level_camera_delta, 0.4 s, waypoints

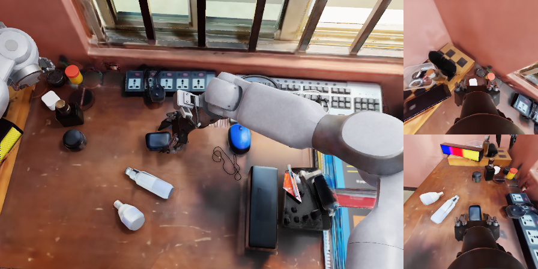R -118 961 385, -60 80 -5, -8 1 100, 70. L -453 852 524, -27 89 36, 80 0 60, 70. Camera 989, 0 92 39, 100 0 0

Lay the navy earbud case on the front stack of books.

R499503501501499500466 L500500500500500500501
